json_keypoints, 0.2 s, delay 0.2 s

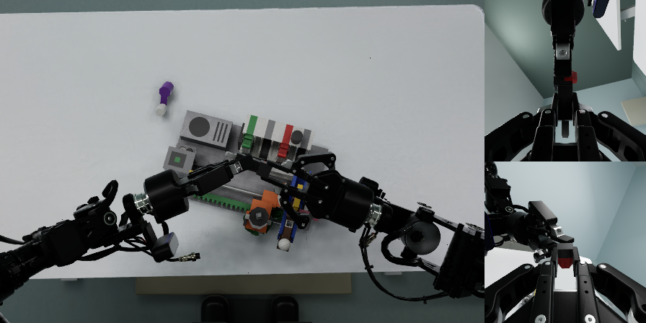R 364 -22 310, 37 92 14, 86 -39 32, 22. L 381 19 312, 35 -93 12, 34 1 -94, 19. Camera 186 27 1243, 21 0 -98, -1 -100 0
{"right": {"points": [320.1, -132.3, 293.4, 346.0, -13.6, 303.0, 382.3, -30.1, 316.3]}, "left": {"points": [338.2, 130.1, 297.8, 387.3, 18.9, 294.2, 374.3, 18.7, 330.6]}}

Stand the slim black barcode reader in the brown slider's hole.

{"right": {"points": [319.8, -132.3, 292.7, 355.4, -18.0, 305.8, 372.7, -25.9, 312.1]}, "left": {"points": [338.1, 130.0, 297.4, 389.4, 18.8, 287.6, 371.9, 18.6, 336.6]}}
